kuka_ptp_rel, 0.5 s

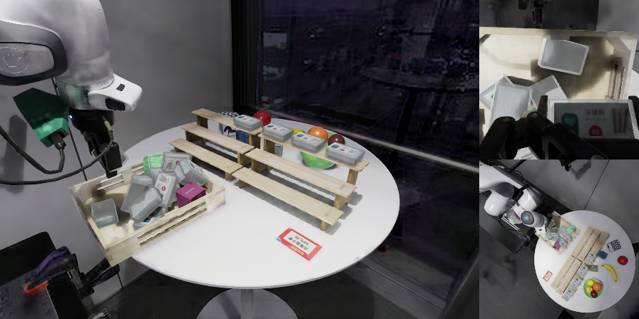R joints 10 -31 -4 -165 22 135 -7, 333 95 158, 0 30 -95, 0 95 30, 76. Camera 200 -490 453, 60 64 -49, 73 -69 -1

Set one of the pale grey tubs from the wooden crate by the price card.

PTP_REL {A1 -10.57, A2 13.76, A3 -0.27, A4 10.56, A5 -10.36, A6 0.18, A7 17.27}
GRIP(36.9)
